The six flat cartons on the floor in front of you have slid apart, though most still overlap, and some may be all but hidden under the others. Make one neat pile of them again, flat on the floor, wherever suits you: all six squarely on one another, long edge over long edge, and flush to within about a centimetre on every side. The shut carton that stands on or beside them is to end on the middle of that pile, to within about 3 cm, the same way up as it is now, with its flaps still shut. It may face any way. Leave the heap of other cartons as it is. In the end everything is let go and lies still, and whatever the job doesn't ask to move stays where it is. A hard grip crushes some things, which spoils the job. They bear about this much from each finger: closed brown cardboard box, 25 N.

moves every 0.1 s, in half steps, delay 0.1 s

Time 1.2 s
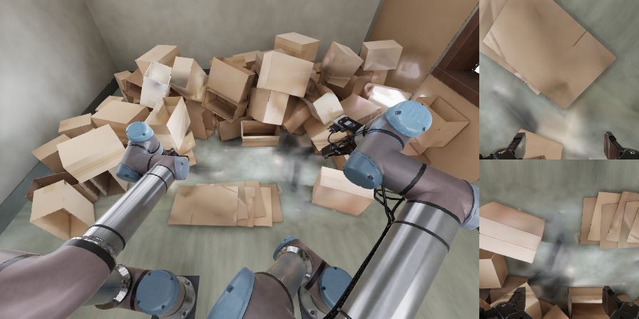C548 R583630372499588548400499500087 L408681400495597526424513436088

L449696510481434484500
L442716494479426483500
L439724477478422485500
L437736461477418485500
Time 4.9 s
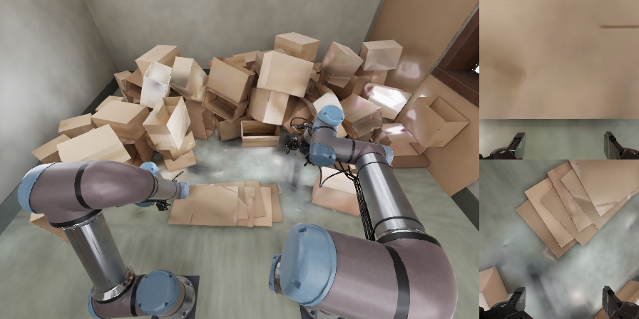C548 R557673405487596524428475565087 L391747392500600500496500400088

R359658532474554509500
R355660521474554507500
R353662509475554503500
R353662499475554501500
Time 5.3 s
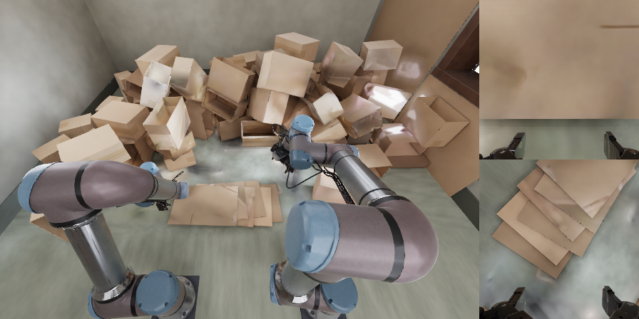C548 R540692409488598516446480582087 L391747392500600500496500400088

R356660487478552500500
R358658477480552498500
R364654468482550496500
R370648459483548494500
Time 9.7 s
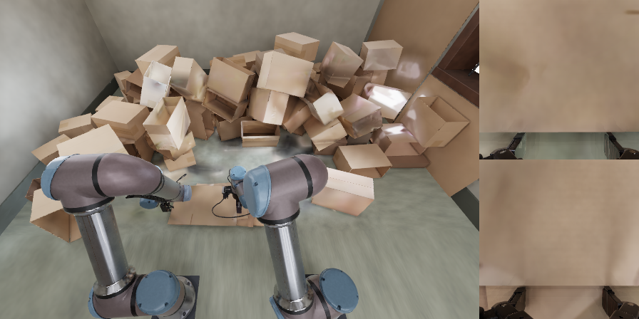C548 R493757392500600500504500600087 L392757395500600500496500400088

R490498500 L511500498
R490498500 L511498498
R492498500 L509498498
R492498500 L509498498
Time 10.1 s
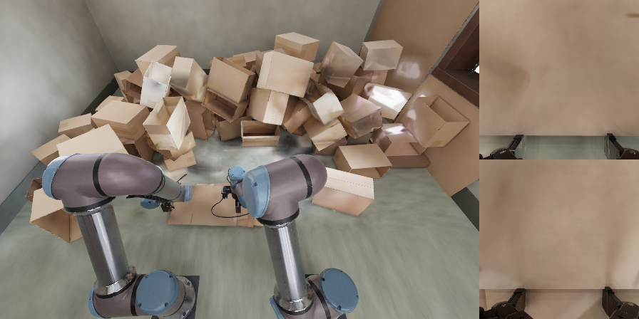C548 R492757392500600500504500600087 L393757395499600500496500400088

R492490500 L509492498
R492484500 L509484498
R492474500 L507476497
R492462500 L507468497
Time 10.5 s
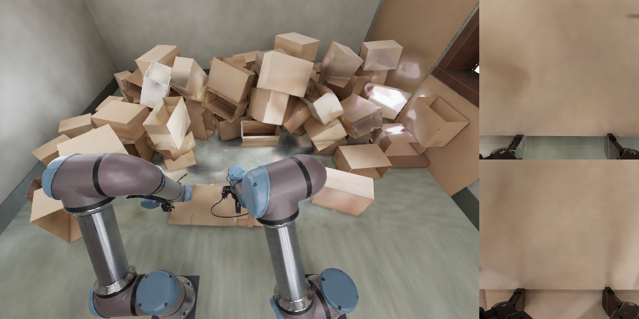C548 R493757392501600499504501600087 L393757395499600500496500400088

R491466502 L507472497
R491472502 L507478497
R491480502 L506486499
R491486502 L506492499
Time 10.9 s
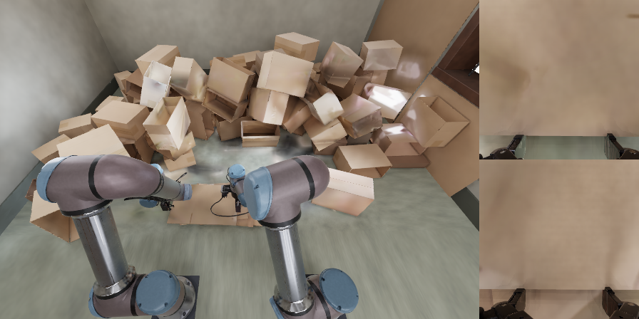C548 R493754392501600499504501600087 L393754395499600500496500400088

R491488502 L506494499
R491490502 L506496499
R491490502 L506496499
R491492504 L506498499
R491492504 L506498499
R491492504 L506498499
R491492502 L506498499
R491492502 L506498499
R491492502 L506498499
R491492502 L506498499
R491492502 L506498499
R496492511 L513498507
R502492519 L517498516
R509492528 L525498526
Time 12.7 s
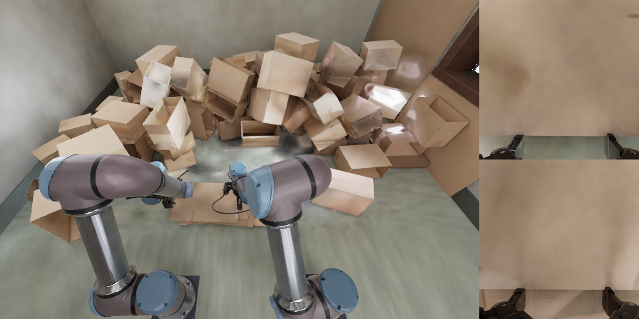C548 R495752396501600499504501600087 L396753399499600500496500400088

R520496543 L537500538
R522496543 L537500540
R520496541 L537500538
R520496541 L537500538
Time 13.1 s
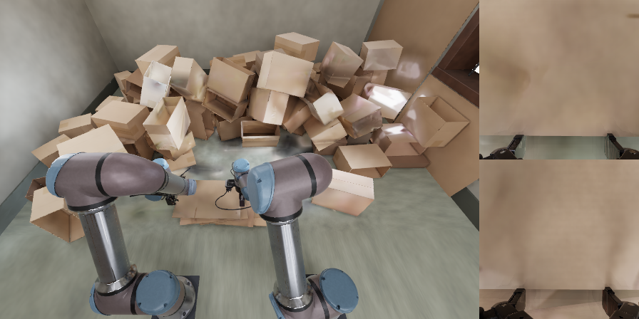C548 R498753400501600499504501600087 L398753404499600500496500400088

R520496541 L537498538
R520494541 L539498539
R522494541 L539498541
R522494543 L539500541
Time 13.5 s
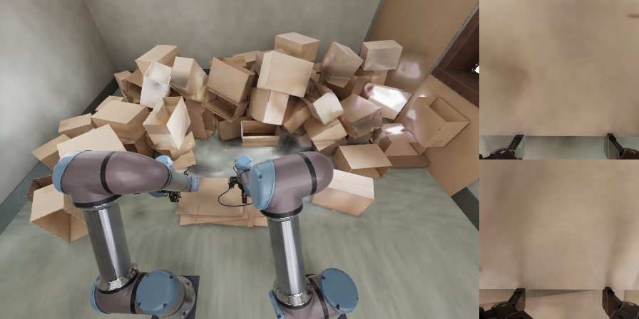C548 R502753405501600499504501600087 L402753408499600500496500400088

R522496543 L539500541
R522496543 L539500541
R520496541 L537500538
R520496541 L537498538
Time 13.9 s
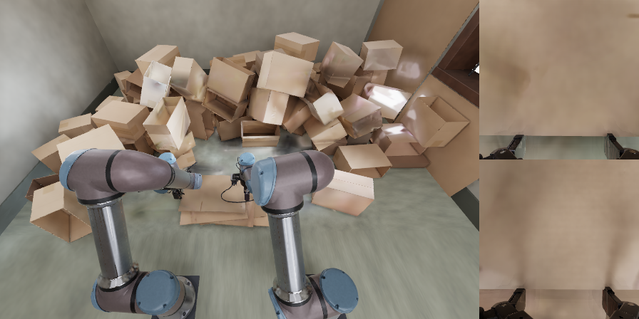C548 R505752410501600499504501600087 L405753413499600500496500400088

R520496541 L537498538
R520496541 L537498540
R520496541 L539498541
R520496541 L539498541
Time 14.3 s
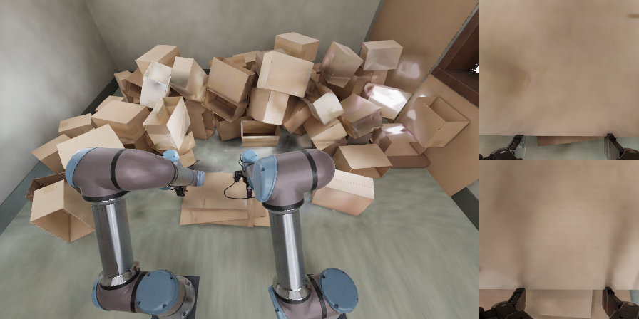C548 R508752414501600499504501600087 L409753418499600500496500400088

R522496541 L539500541
R522496541 L539500541
R521496539 L537500538
R521496539 L537498538
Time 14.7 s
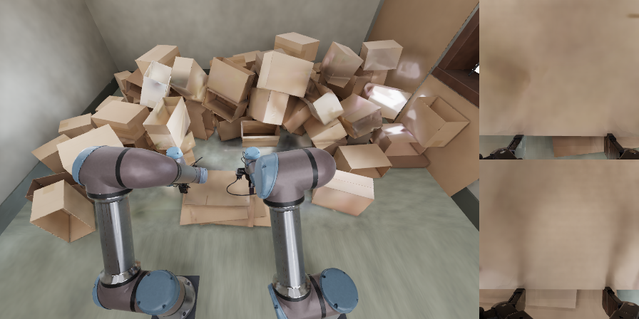C548 R512752419501600499504501600087 L412753423499600500496500400088

R521496539 L537498538
R520496541 L539498541
R520496541 L539498541
R520498541 L539498541
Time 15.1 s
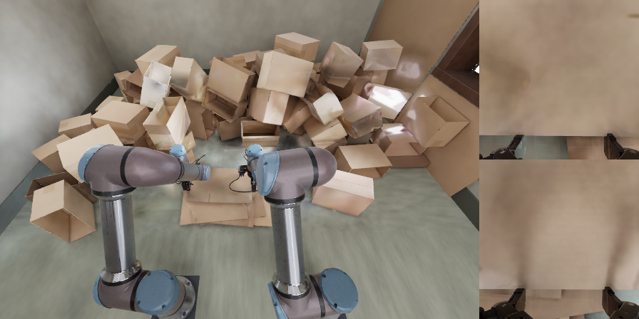C548 R516752424501600499505500600087 L416753428499600500496500400088

R520498541 L539498541
R520498541 L539498541
R521496539 L537498540
R521496539 L539498541
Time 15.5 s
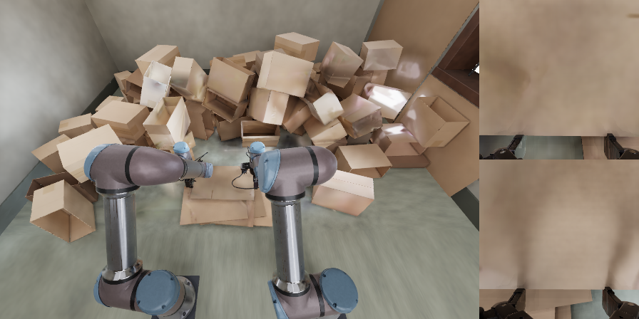C548 R519752429501600499505500600087 L419753432499600500496500400088

R521496539 L539498541
R521496539 L539498541
R520498541 L539498541
R520498541 L539498541
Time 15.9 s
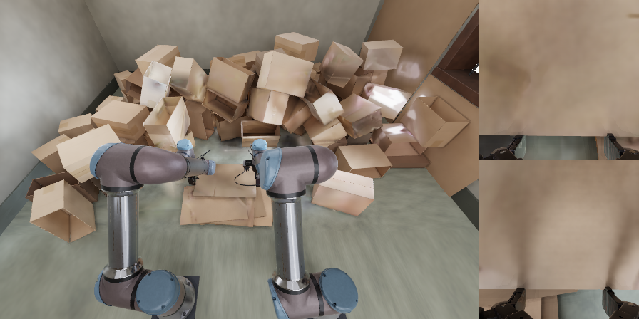C548 R522752433501600500505500600087 L422753437499600500496500400088

R520498541 L539498541498502498500
R520498541 L539498541
R519498539 L537498540
R519496539 L537498538
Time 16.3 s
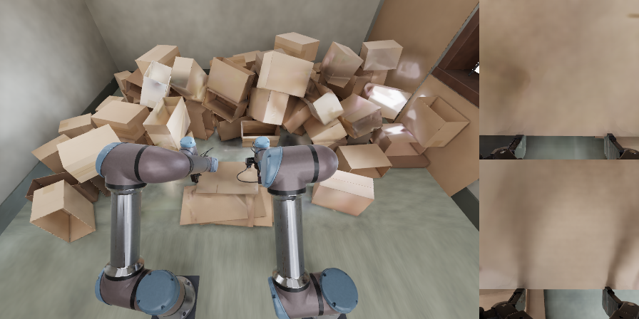C548 R526752439501600499505500600087 L426753443499600500496500400088

R521496539 L539498539
R521496539 L539498539
R521496539500502502500 L539498541
R520498541 L539498541
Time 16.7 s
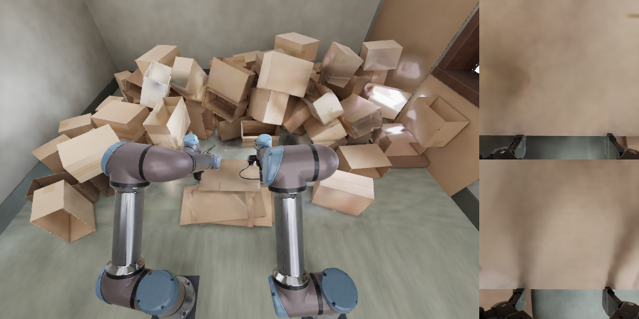C548 R529752443501600500505500600087 L429753447499600500496500400088

R520498541 L539498541
R520498541 L539496541
R521498539 L539496539
R521498539 L539496539
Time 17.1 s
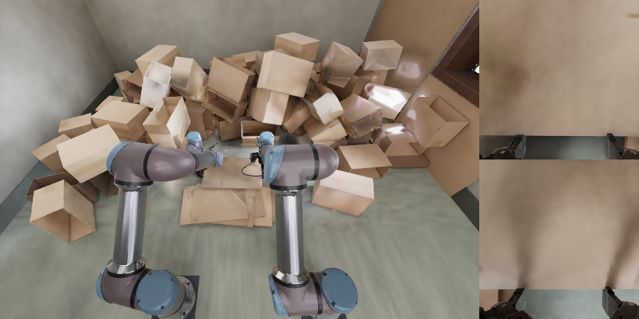C548 R532752447501600499506501600087 L432753452499600500496500400088

R521496539 L539498539
R521496539 L539498539
R520496541 L539498541
R520498541 L539498541
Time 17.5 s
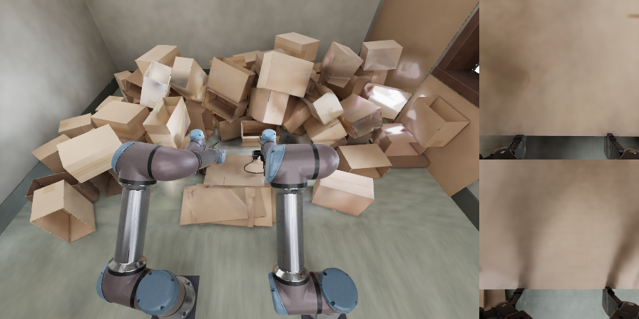C548 R536752452501600499506501600087 L436753457499600500496500400088

R520498541 L539498541
R520498541 L541498541
R519498539 L539498539
R519498539 L539498539
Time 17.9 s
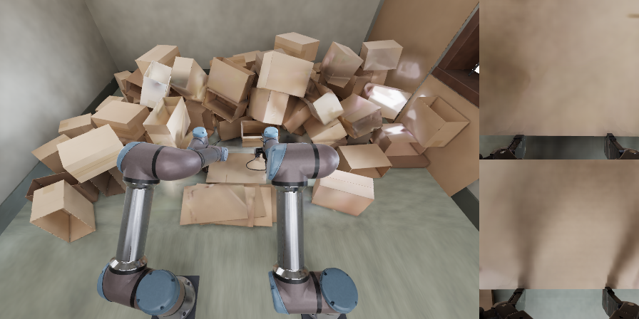C548 R539752457501600499506501600087 L439754461499600500496500400088

R519498539 L539496539
R521498539 L539496539
R521498539 L541496539
R521498539 L541496541500502498500
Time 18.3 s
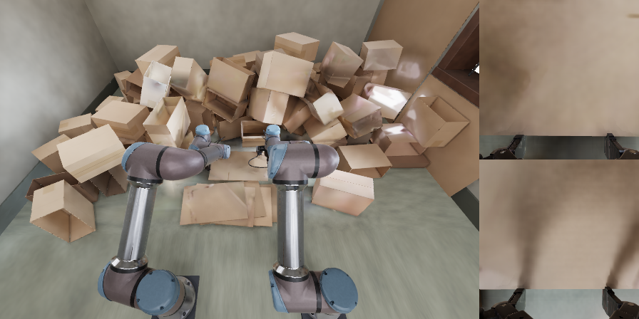C548 R542752462501600499506501600087 L442754466499600500496500400088

R521498539 L539498539
R519498539 L539498539
R519498539 L539500539
R516506532 L534508532
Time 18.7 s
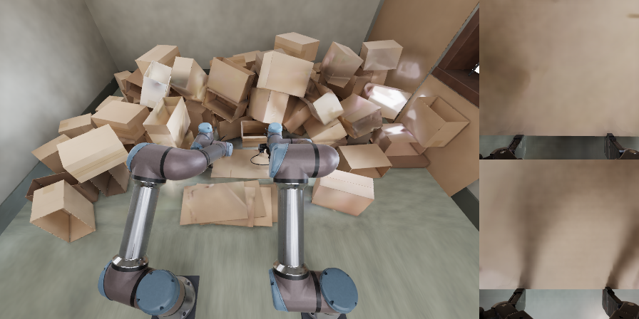C548 R546752466501600499506501600087 L446754471499600500495500400088

R511516527 L531514527
R505524517 L525522517
R500530512 L518528510
R494532507 L515532505
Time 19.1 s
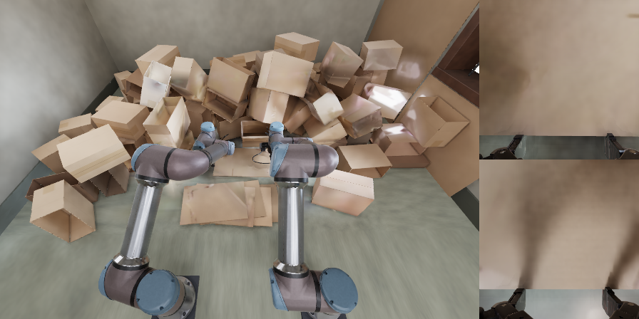C548 R548754470501600499506501600087 L448755474499600500495500400088

R493532505 L514532503
R491534502 L512534502
R491534502 L512534500
R492532500 L512532500
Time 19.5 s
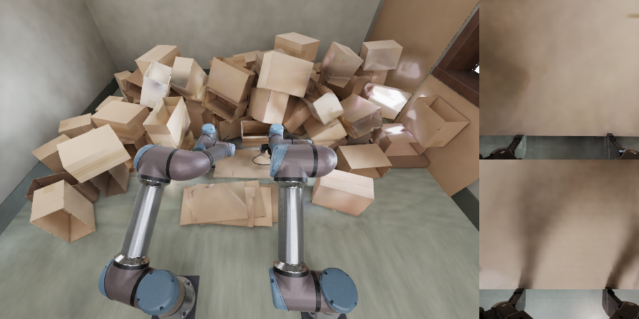C548 R549758470501600499506501600087 L448760475499600500495500400088

R492530500 L512530500
R492522500 L512522500
R492514500 L512514500
R496508501 L506506499
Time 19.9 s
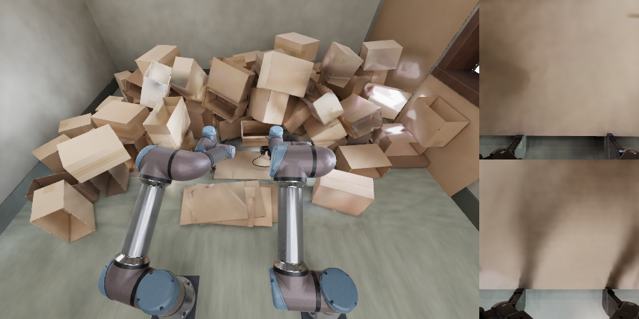C548 R549762470501600499506501600087 L449763475499600500495500400088

R502504500 L500502500
R506496499 L496494501
R511488498 L490488500
R511476498 L488476500
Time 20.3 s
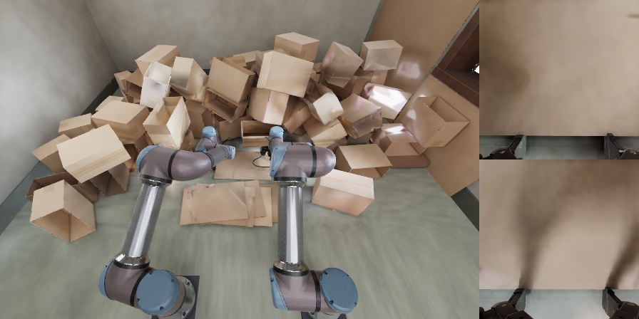C548 R549763470501600499506501600087 L449764475499600500495500400088

R511464498 L487464502
R510452500 L487452502
R508448500 L490448500
R506446499 L492446500
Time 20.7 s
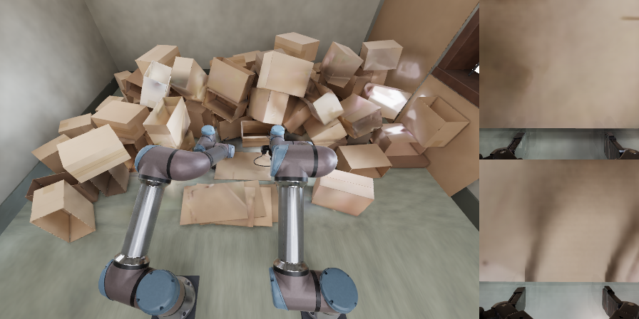C548 R550759470500600499505501600087 L448761475500600500495500400088

R504452499 L492450500
R502464498 L494462501
R502474500 L494474499
R502484500 L496484499
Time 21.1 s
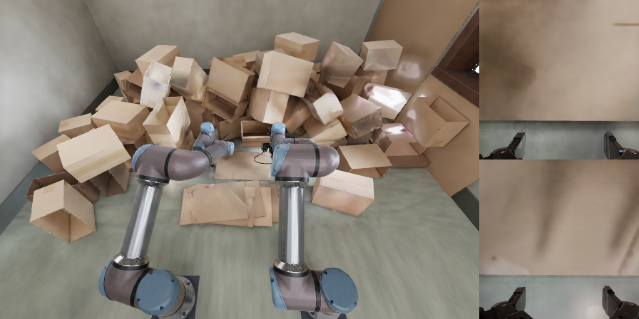C548 R550755470500600499505501600087 L447756475500600500495500400088

R502488500 L496488501
R502490500 L496492501
R502490500 L496492499
R500492500 L496494499
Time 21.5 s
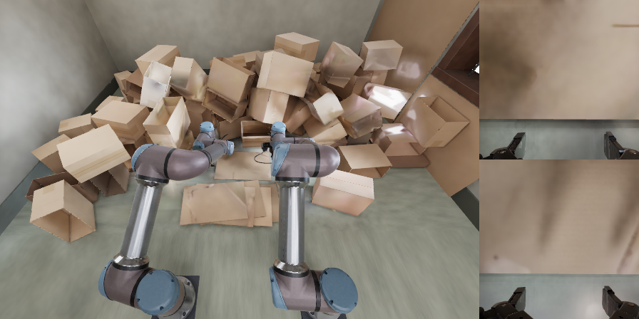C548 R551754470500600499505501600087 L447755475500600500495500400088

R500494500 L498494500
hold
hold
hold
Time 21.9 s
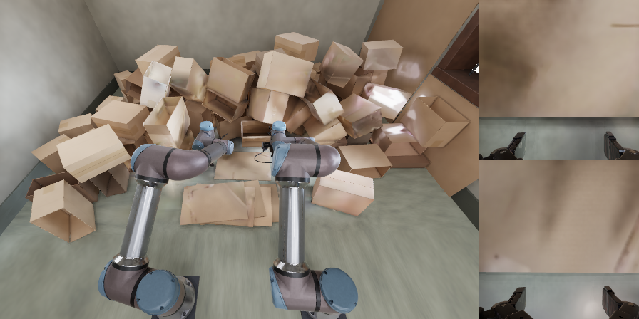C548 R551753470500600499505501600087 L447754475500600500495500400088

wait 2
L495500493
L483492472
L463480441500498500500
L442468404500496500500
L423460366500494500500
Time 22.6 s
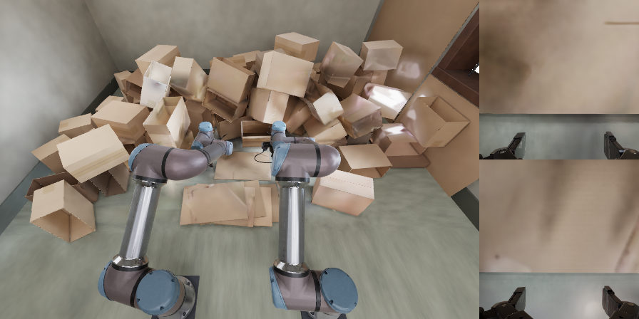C548 R551753470500600499505501600087 L445754472500600499495499400088

L411456335500492500500
L407456316500490500500
L410460310500490500500
L422466325500492500500
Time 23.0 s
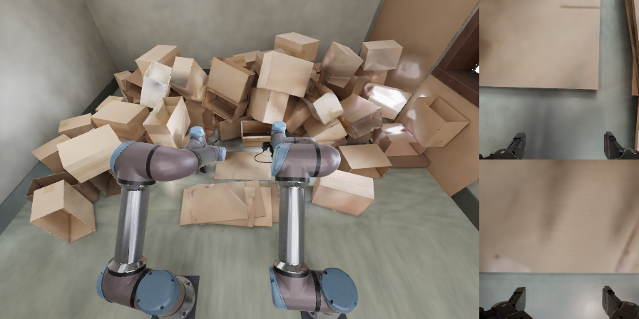C548 R551753470500600499505501600087 L435748454500600499498499400088

L439476359500494500500
L460484404
L477492444
L488496471
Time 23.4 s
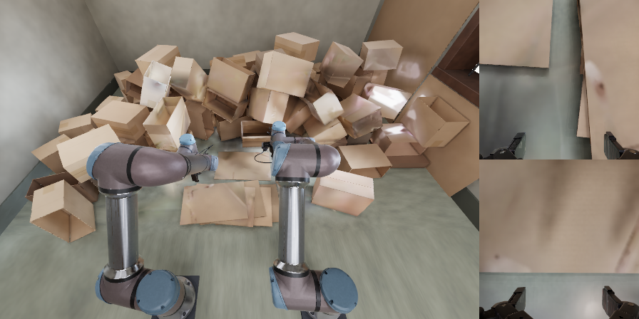C548 R551753470500600499505501600087 L427745436500600499501499400088

L495498487
L497498495
hold
hold
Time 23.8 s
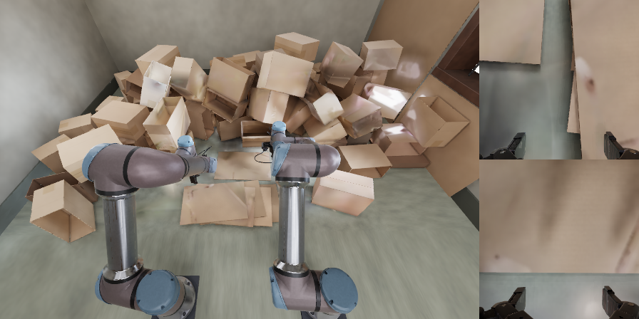C548 R551753470500600499505501600087 L426745433500600499501499400088

L489500483
L461504441500496500500
L427510379500492500500
L397514316500490500500
L382516270500488500500
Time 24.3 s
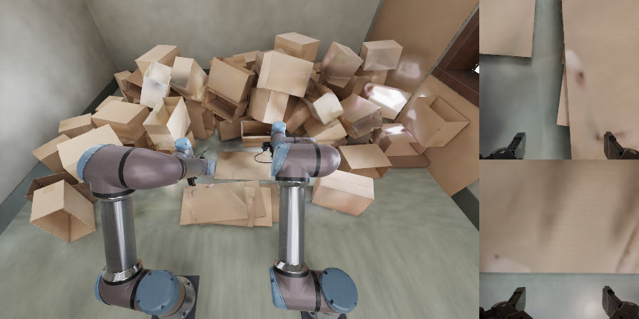C548 R551753470500600499505501600087 L422745427500600499502499400088

L406514309500490500500
L416512311500490500500
L439510349500492500500
L457508393
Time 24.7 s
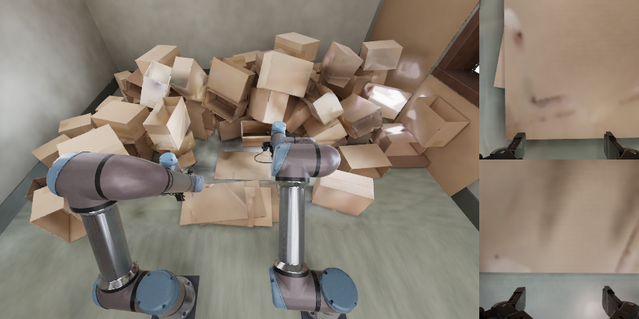C548 R551753470500600499505501600087 L410747403500600499507499400088

L473504431
L487502463
L493502482
L497502493
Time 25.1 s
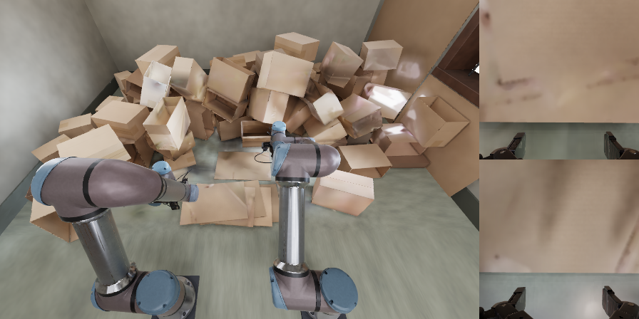C548 R551753470500600499505501600087 L405747392500600499509499400088

hold
hold
R491500492
R465496470500498500500
R427492436500496500500
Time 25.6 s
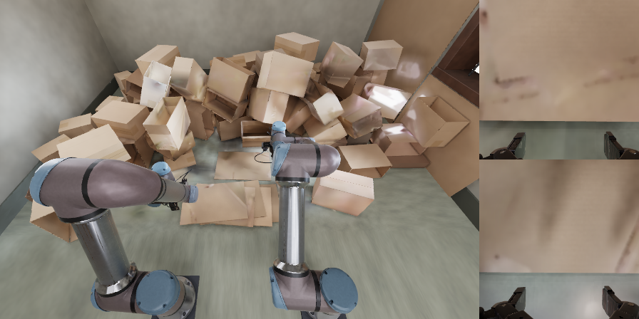C548 R550754470500600499505501600087 L405747392500600499509500400088

R385486393500492500500
R352482347502488500500
R328480304500486500500
R362484335500488500500
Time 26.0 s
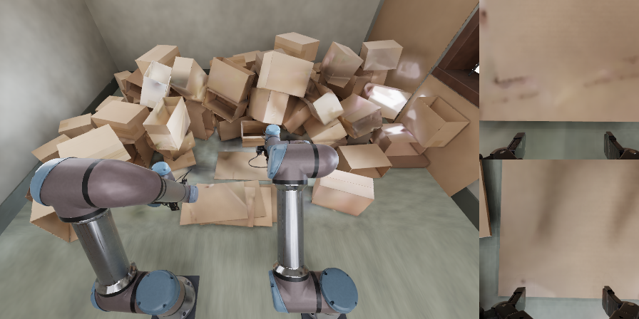C548 R539752459500600499503501600087 L405747392500600499509499400088

R361484310500488500500
R369484294500488500500
R371484272500488500500
R403488315500490500500
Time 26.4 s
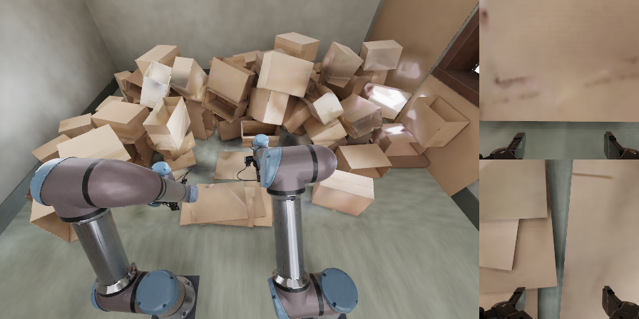C548 R521750436500600499497501600087 L405747392500600499509499400088

R417490318500490500500
R435492340500492500500
R450494367500492500500
R466496405
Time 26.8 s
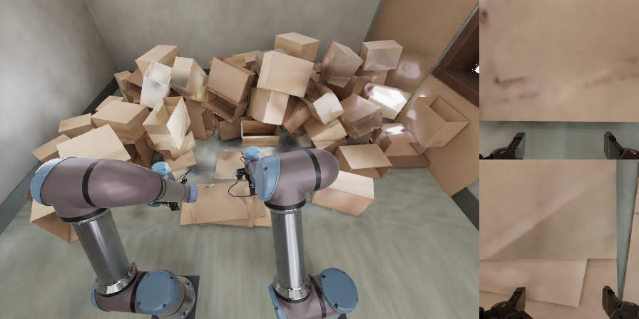C548 R510749414500600499493501600087 L405747392500600499509499400088

R481496441
R490498469
R495498485
R498498491
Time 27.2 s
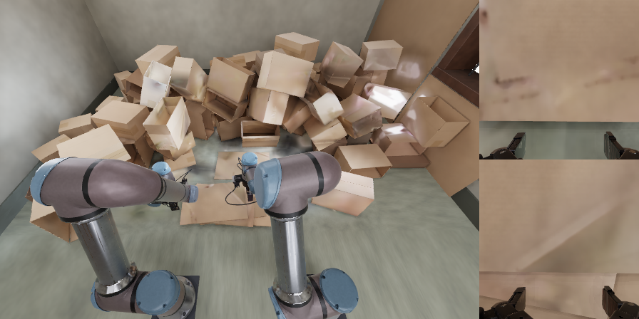C548 R507749405500600499491501600087 L405747392500600499509499400088

R499498496
hold
hold
hold
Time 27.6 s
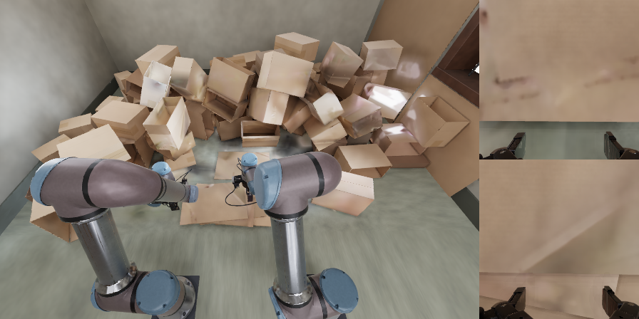C548 R507749404500600499491501600087 L405747392500600499509499400088

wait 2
R500506500 L500506500
R500512498 L498514502
R499520496 L495524505
R500528492 L493536507
R500534490500502500500 L492542509
R500530492 L492536511
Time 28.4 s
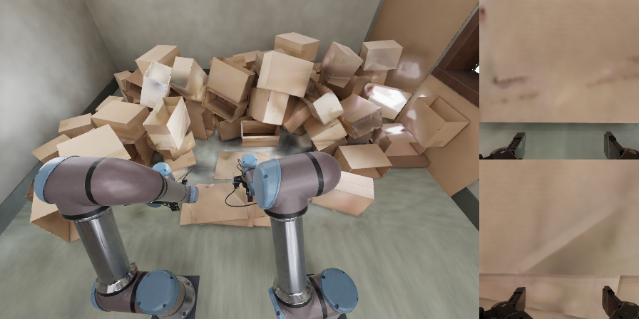C548 R506750404500600500491500600087 L405750392500600499509499400088

R500532492 L494536509
R499530494 L494534509502502500500
R499526494 L496528507
R499526496 L497528505
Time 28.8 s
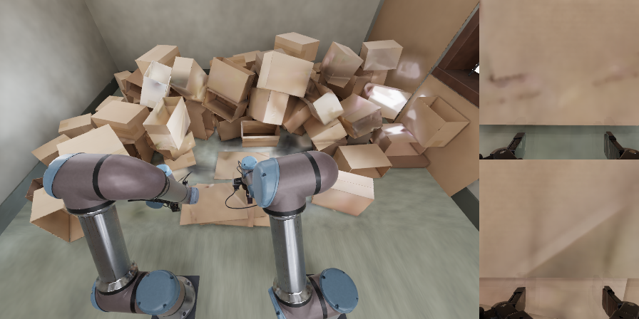C548 R506753404500600500492500600087 L404754393500600500509500400088

R497528495 L499526504
R498524498 L500522502
R498522498 L500520500
R498518498 L500518500
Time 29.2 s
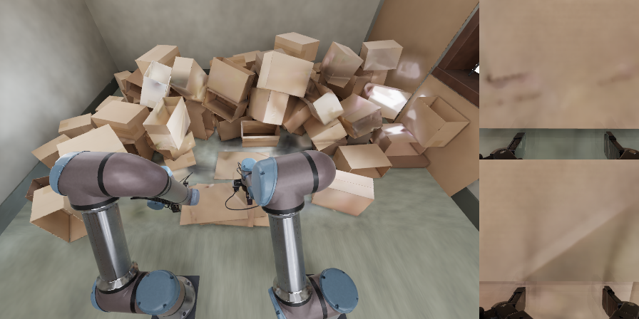C548 R506756403500600500492500600087 L404757394500600500508500400088

R498514498 L500512500
R498510498 L500510498
R498508498 L500506498
R498506498 L500504498
